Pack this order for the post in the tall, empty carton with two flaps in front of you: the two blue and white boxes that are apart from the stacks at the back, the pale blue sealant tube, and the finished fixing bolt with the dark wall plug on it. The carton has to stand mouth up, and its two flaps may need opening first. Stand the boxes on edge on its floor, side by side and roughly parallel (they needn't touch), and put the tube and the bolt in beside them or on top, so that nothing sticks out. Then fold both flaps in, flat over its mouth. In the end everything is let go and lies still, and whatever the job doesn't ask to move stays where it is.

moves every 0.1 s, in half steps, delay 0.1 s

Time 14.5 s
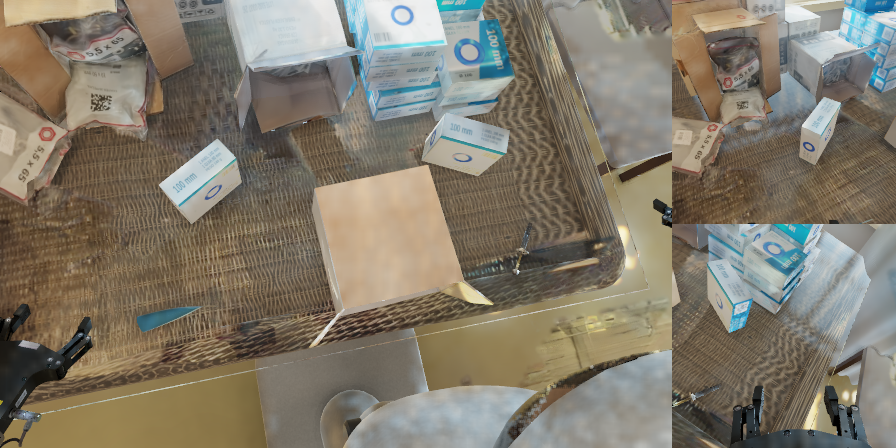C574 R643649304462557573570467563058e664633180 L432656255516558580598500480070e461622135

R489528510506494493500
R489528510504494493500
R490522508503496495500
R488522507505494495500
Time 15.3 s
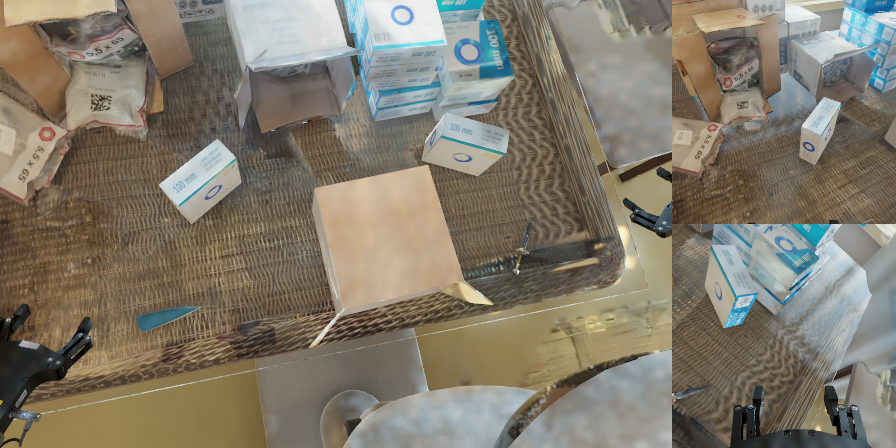C574 R639659308462554575561454564058e664634180 L432656255516558580598500480070e461622135

R488526507506494493500
R488522507506494493500
R488524507508496492493
R488524507513496491493
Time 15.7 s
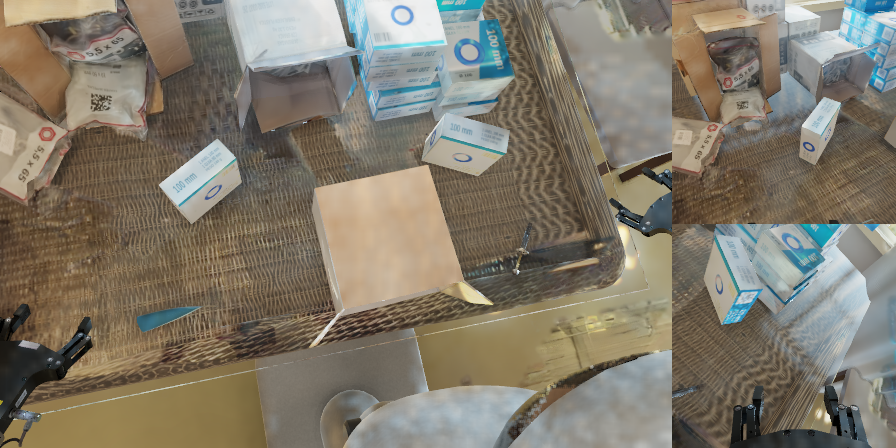C574 R637664310463552577556446563055e664634180 L432656255516558580598500480070e461622135

R485528505513494491495
R485528505513494491500
R486522505510496494500
R485520503514494491500
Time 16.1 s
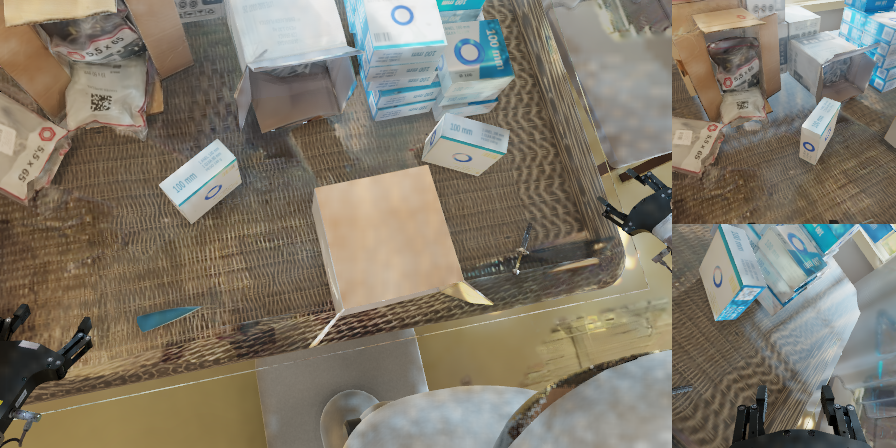C574 R634668312464547581549436559052e663635178 L432656255516558580598500480070e461622135

R485520503520492486500
R484524500519494488500
R482520498522494487500e483518486
R479520493526492486500
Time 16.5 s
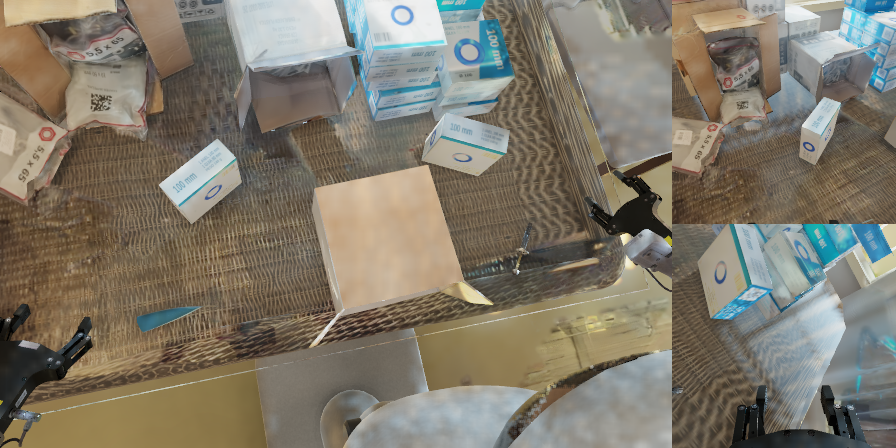C574 R632672312464539585540424552052e661636177 L432656255516558580598500480070e461622135

R483512494518494492500
R484512488514494493495
R481506485519492490495
R480510481521492491500
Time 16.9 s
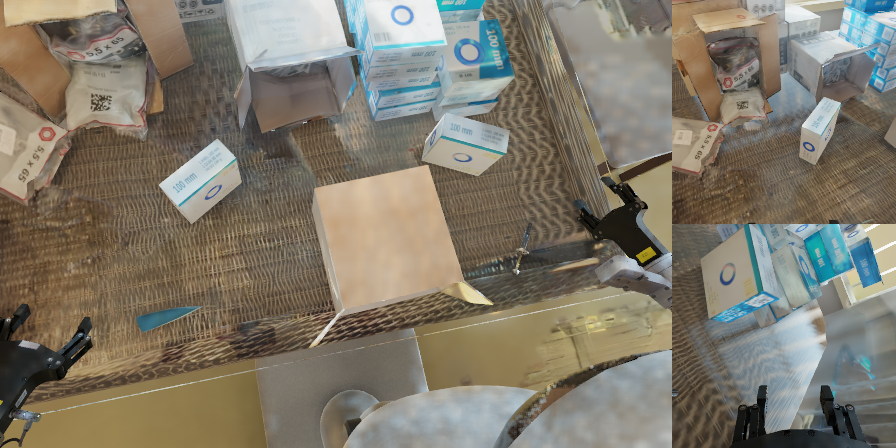C574 R628673310461529588530414541049e658639174 L432656255516558580598500480070e461622135

R489508487512496495500
R489508485507496498500
R484504482511494497500
R481508477511494497500
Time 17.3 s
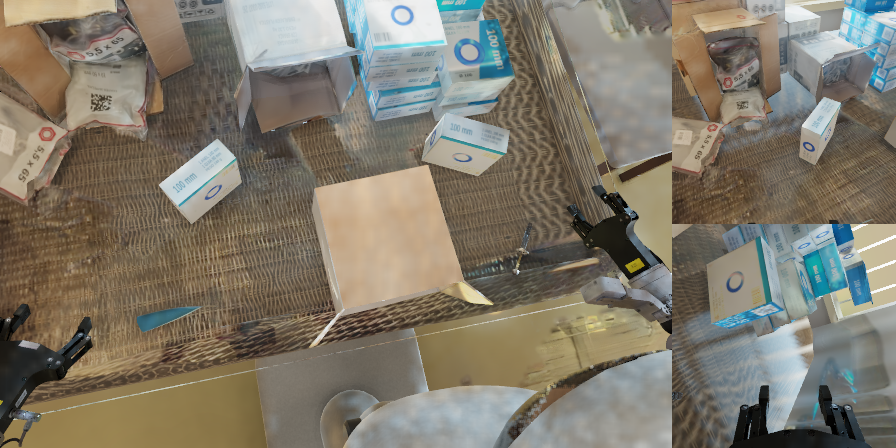C574 R624674307459522588525409534048e655640171 L432656255516558580598500480070e461622135

R481510475511494497500
R481510475511492497500
R490508483507496498500
R492508484504496499491
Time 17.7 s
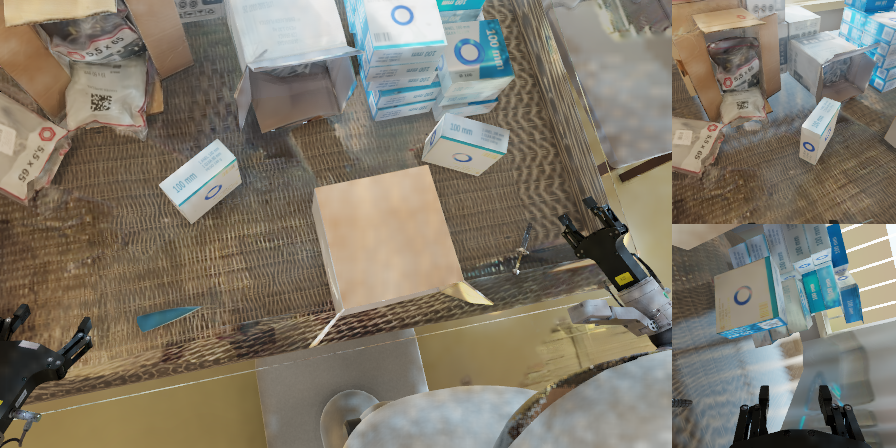C574 R621675303455516588521406528048e651640169 L432656255516558580598500480070e461622135

R485508478504494499491
R483510475504494499494
R484508473504494499500
R486508474504494499500
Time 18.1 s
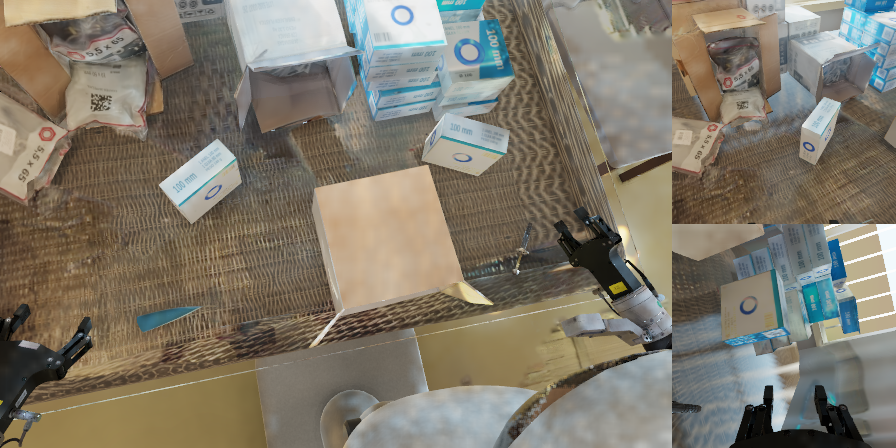C574 R617676298451513586518405524040e649640166 L432656255516558580598500480070e461622135

R486510474504494499500
R486510474506494499500
R487508478504494499500
R487508478502494500500
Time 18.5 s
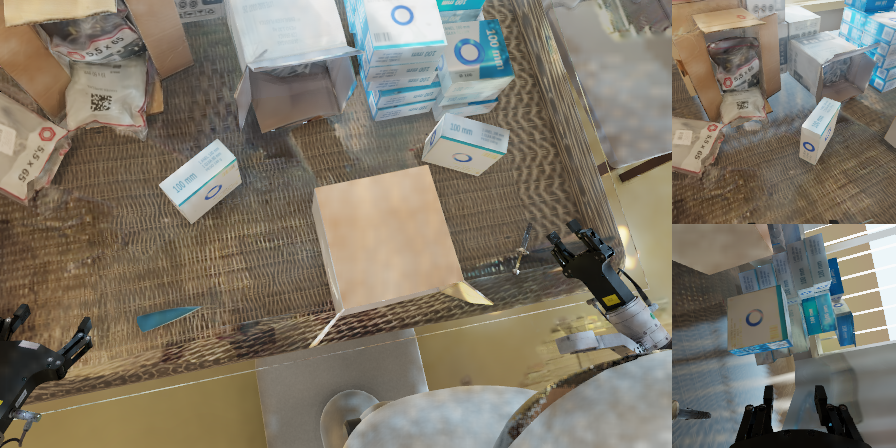C574 R615677294447510584516404521040e647640164 L432656255516558580598500480070e461622135

R486508474502494500500
R486512472502494500500
R486510472502494500500
R486510472502494500500e479504487
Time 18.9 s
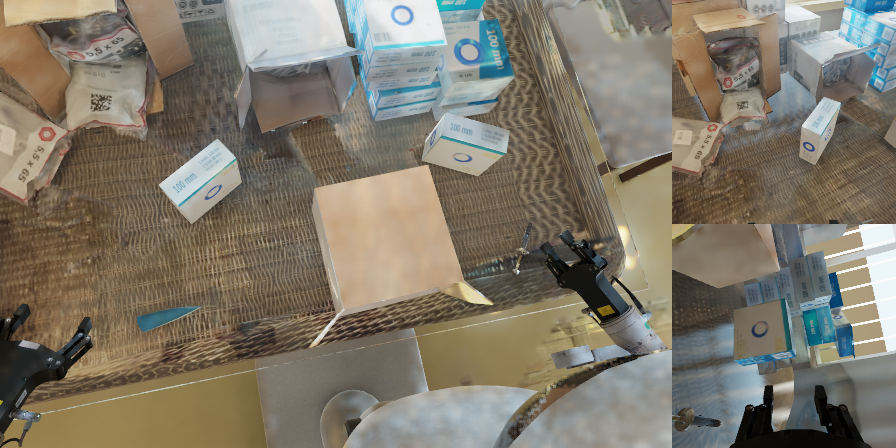C574 R612678289443508582515403520040e644640163 L432656255516558580598500480070e461622135

R486510472502494500500e477506486
R487508476503496503500
R487506476503496503500
R488506474501494502500
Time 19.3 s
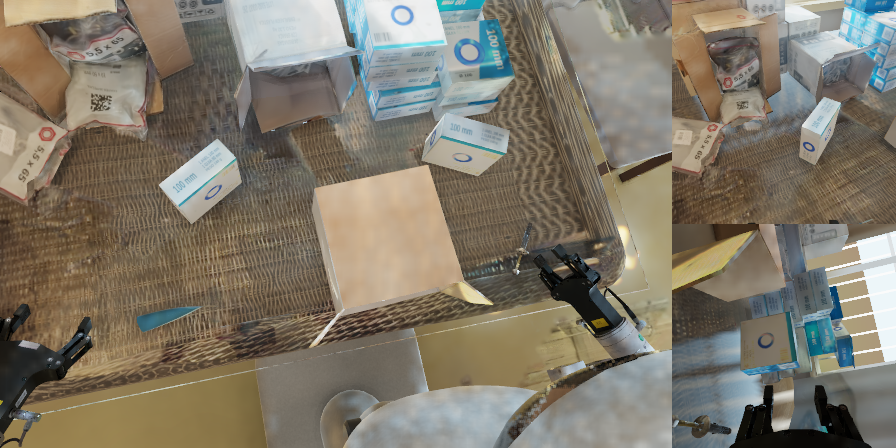C574 R609679283440505580515403518040e641640161 L432656255516558580598500480070e461622135

R488508474500494502500
R488510472500494500500
R486510472500494502500
R486508472500496502500
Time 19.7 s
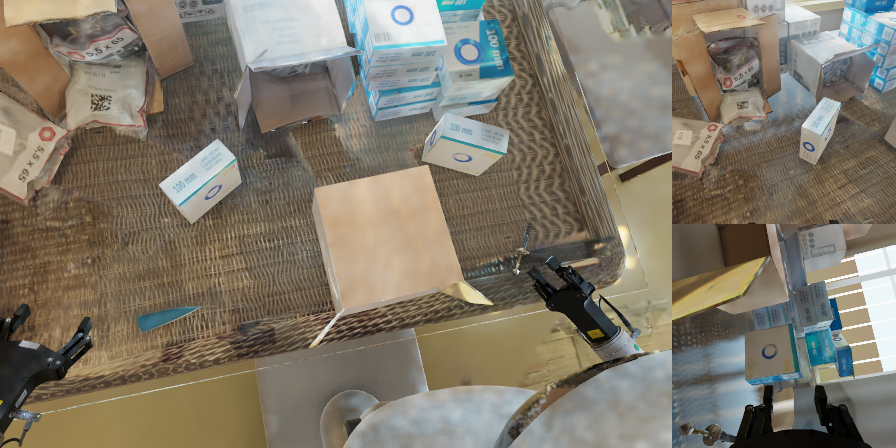C574 R606681278436504577515403518040e639640159 L432656255516558580598500480070e461622135

R486508472500496502500
R486508472500494502500
R488510472500494502500
R488510472500494502500
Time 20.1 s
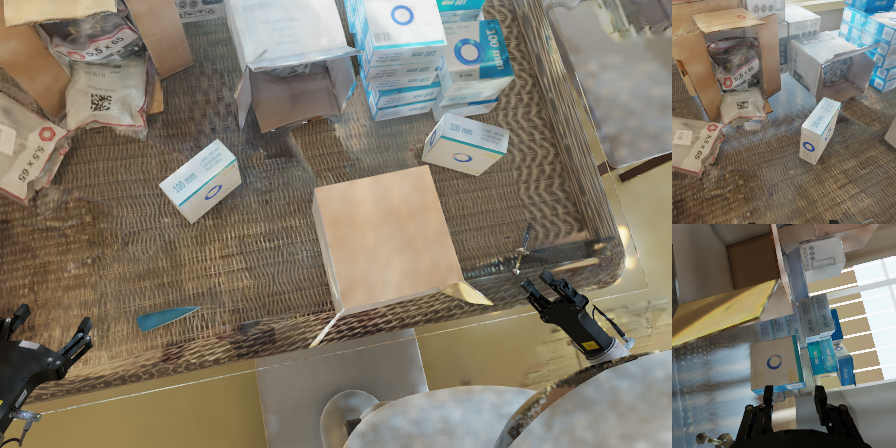C574 R603682273433503574515403518040e638638158 L432656255516558580598500480070e461622135

R486508472500494502500e509484498
R484508473500494502500e511480498
R484510472498494501500
R486508472498494501500
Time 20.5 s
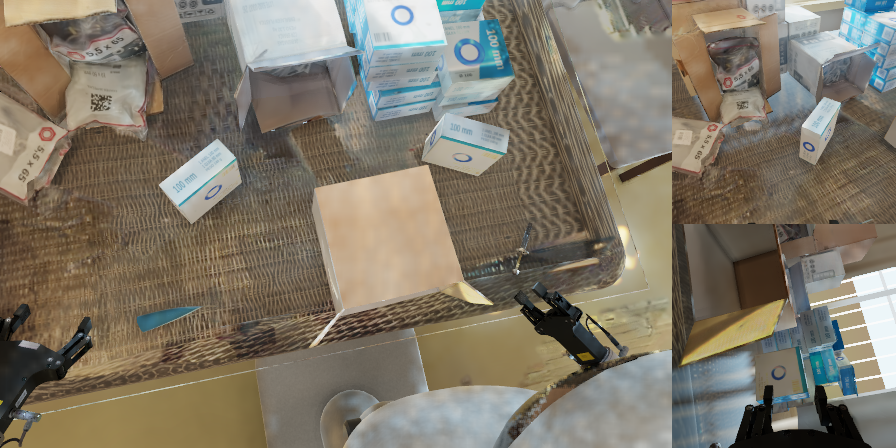C574 R600683268430502571516403518040e638636157 L432656255516558580598500480070e461622135

R486508472497494503500
R486508472499494504500
R484508472500494502500
R481508475500494500500e512486501
